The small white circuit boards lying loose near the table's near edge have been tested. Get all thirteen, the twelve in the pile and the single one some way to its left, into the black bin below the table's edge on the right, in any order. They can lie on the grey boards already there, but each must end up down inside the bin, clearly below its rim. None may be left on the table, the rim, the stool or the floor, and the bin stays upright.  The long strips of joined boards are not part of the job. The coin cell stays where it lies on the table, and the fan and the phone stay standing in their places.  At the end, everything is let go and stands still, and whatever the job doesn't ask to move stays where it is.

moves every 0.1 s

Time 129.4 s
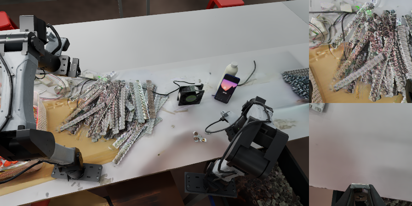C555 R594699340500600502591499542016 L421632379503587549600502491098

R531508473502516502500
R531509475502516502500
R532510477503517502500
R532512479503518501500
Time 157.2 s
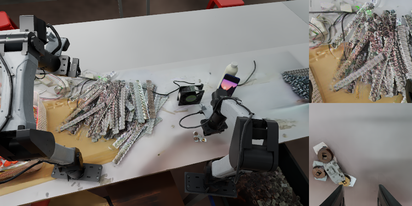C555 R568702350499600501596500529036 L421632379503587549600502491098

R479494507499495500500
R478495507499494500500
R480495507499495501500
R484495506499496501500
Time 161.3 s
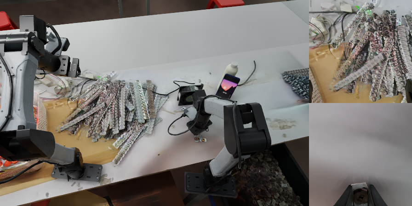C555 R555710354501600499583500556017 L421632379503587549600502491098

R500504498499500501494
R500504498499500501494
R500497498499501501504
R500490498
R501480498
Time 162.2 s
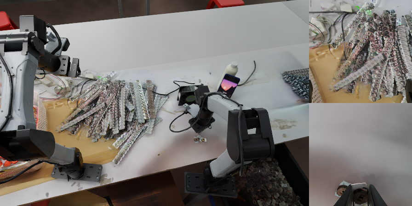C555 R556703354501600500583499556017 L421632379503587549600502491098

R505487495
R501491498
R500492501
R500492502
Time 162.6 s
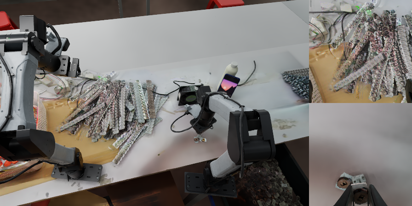C555 R557702352501600497583500556017 L421632379503587549600502491098

R500491503
R500492503
R499494502
R499498500
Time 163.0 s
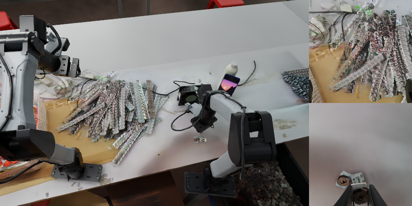C555 R557700353501600499583500556017 L421632379503587549600502491098

hold
hold
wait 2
R511500498500502500500
R522500495501505500500
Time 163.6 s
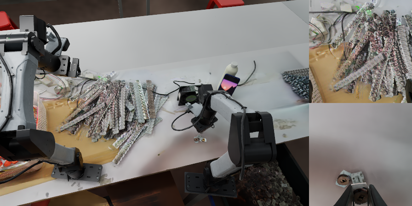C555 R558700353500600499583501555017 L421632379503587549600502491098

R534501490501508500500
R539503484501509500500
R539505481500508501500
R538505479501509501500
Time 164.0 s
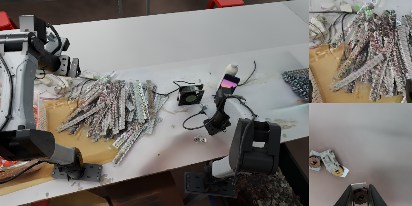C555 R572699349500600502591500541017 L421632379503587549600502491098

R537505479501509501500
R536506478501509501500
R535506478501510502500
R534507477502510502500
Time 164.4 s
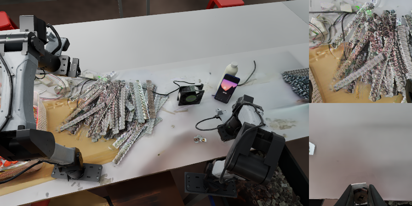C555 R586699341499600503597500526017 L421632379503587549600502491098

R533507477502510501500
R532508477502511501500
R532508477503511501500
R532509477503512501500
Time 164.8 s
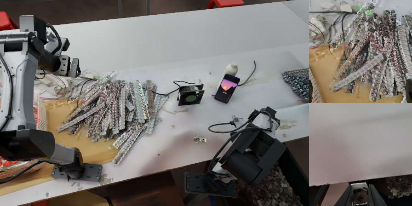C555 R596700334499600505599500510017 L421632379503587549600502491098

R532510477503512501500
R532511479503513501500
R533514479502513501500
R534515481502514501500
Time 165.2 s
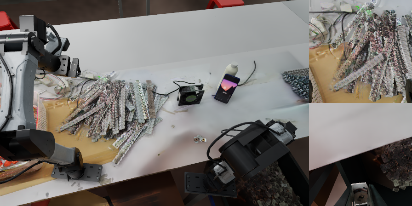C555 R608702323500600508599501489017 L421632379503587549600502491098

R537513483503514500500
R541512486504515498500
R544512487504515497500
R544514488504515497500
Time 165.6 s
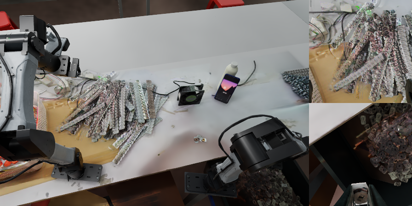C555 R619706316501600509595502470017 L421632379503587549600502491098

R544515488504516498500
R544516489504517498500
R544518489504518497500
R544520490504519497500
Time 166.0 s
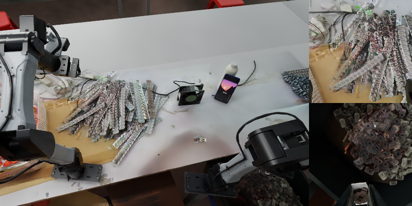C555 R632710311504599511589501454017 L421632379503587549600502491098

R543522490503519497500
R544523491503519497500
R544525491503519497500
R543526492504519497500
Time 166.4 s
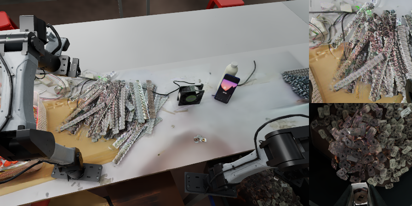C555 R643716307508599512581501441017 L421632379503587549600502491098

R541529493503519497500
R540531494503518497500
R540533495503518497500
R539535495503517497500
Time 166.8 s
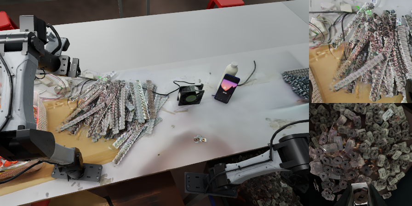C555 R656725304512599512568501427017 L421632379503587549600502491098

R537537496503517497500
R536538497503516497500
R534540499503514497500
R532541499502512496500
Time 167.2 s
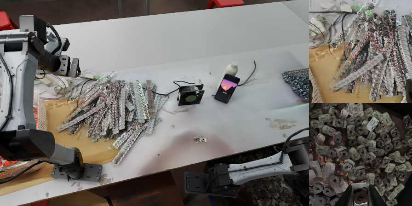C555 R665734302515598512559501419017 L421632379503587549600502491098

R531542499502511496500
R528544500502508496500
R527546500502506497500
R525546501502504497500
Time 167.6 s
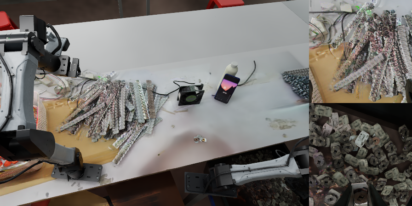C555 R675748302518598512553501415017 L421632379503587549600502491098

R517534501502503497500
R513532501502502497500
R510530501502502498500
R512532502502502498500
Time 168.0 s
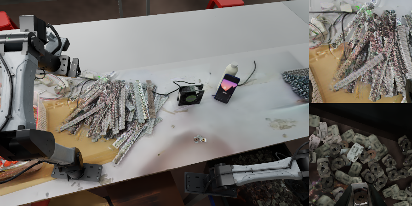C555 R679754302521597513553500415017 L421632379503587549600502491098

R507529501
R503526501
R503523501
R503523501
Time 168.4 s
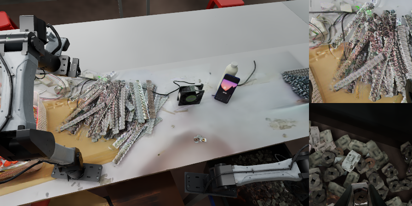C555 R681760302521597513553500415017 L421632379503587549600502491098

R502523501501502499500
R500522501
R499521501
R500519501
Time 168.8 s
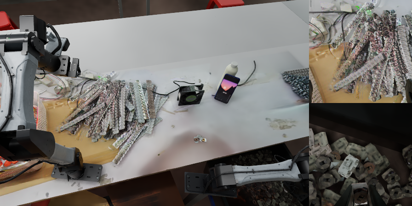C555 R682763302522597513553500415017 L421632379503587549600502491098

R500518501
R499517501502502499516
R498517501502502500516
R497516501501502500511
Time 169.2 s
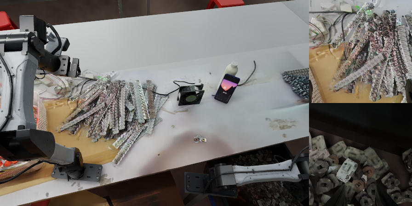C555 R683764303523596514553500415032 L421632379503587549600502491098

R496516501
R496515500
R496515500
R495515500
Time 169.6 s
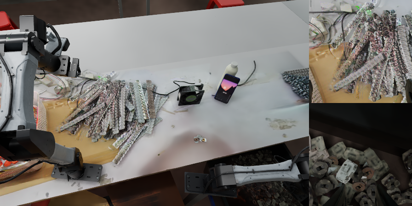C555 R683764303523596514552500415032 L421632379503587549600502491098

R495515500
R495513500
R497507500
hold
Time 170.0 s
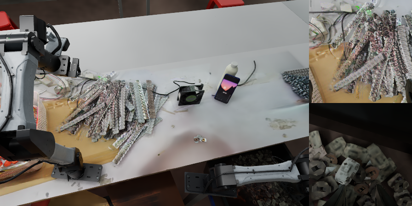C555 R682768303522596514551501414032 L421632379503587549600502491098

hold
hold
hold
hold
hold
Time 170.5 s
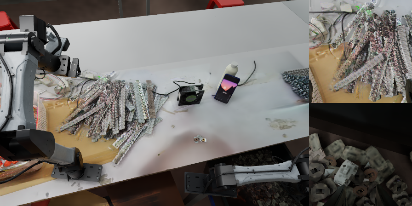C555 R683768303523596514551500414032 L421632379503587549600502491098

R496490499500499501514
R493480499500499501514
R487463498499500502507
R489444497
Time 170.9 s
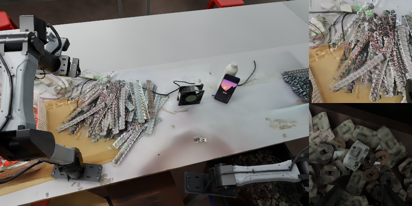C555 R676766302518597514551503414045 L421632379503587549600502491098

R489427497498502499500
R486423497498503499500
R475428497497504501500
R465436496497505503500
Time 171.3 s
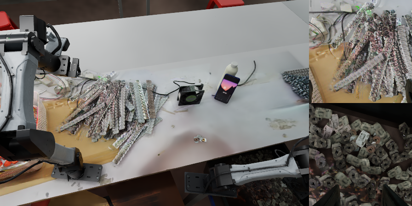C555 R672746302521597513549502413045 L421632379503587549600502491098

R456443498496506504500
R453446501496506505500
R456453504496505504500
R459458505497505503500
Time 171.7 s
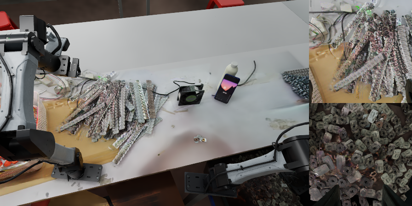C555 R658728304518598511544502410045 L421632379503587549600502491098

R460465504497505503500
R459469504497506504500
R459471506496506504500
R458473508496506503500
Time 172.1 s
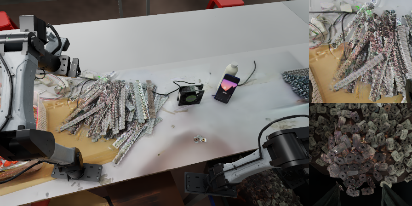C555 R646719307515598509540502408045 L421632379503587549600502491098

R457475508497506503500
R456477508497506504500
R457478507497506504500
R457480508496506504500
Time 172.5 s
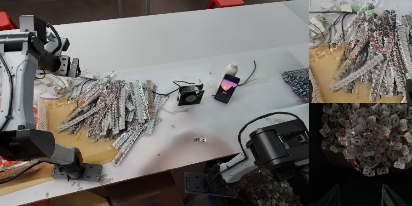C555 R633713312513599508537503407045 L421632379503587549600502491098

R455482509496507504500
R454483510496507504500
R454485509496508504500
R454486509496508503500
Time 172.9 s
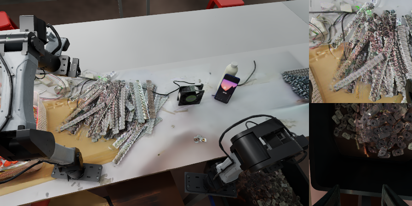C555 R621708318511599507534503406045 L421632379503587549600502491098

R454487509496509503500
R455488509496509504500
R456490510496509504500
R457491510495510504500
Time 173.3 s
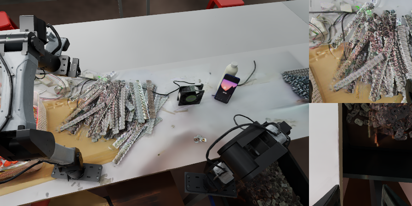C555 R607704326508600506531504405045 L421632379503587549600502491098

R457492510495510503500
R458493510495511502500
R460493510496511502500
R461494510496511502500
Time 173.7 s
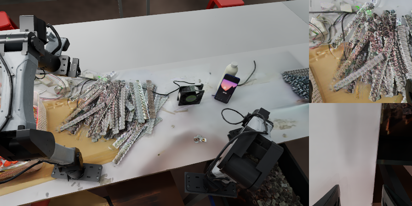C555 R594703334504600505527504404045 L421632379503587549600502491098

R462494509496511501500
R463493511496511500500
R465492513497511500500
R466492513497511500500
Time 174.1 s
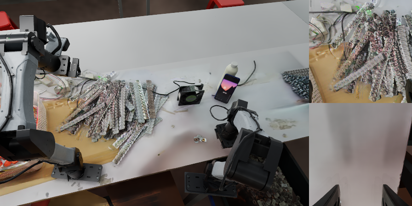C555 R580702340501600502523502403045 L421632379503587549600502491098

R465493513498511500500
R463494511498511500500
R465494507498510500500
R469494504498509500500
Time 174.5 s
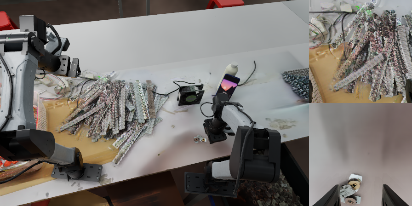C555 R568702345499600501519501402045 L421632379503587549600502491098

R475495502498508500500
R480495500498507500500
R485495500498506500500
R488494500499505499500
